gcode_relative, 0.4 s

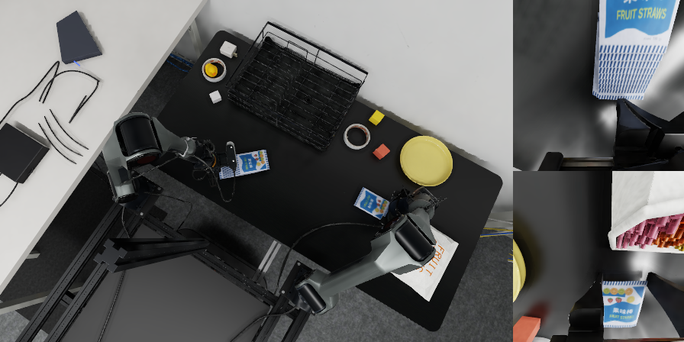R 342 -455 20, -4 -2 -100, -100 3 4, 72. L 191 140 18, 5 -6 -100, -79 -61 0, 0. Camera 54 -104 1081, 18 11 -98, 48 -88 0

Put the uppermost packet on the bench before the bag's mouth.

T1 G91 G1 X-0.7 Y0.1 Z-0.1 A0.1 B0.2 C0.0 S83.9
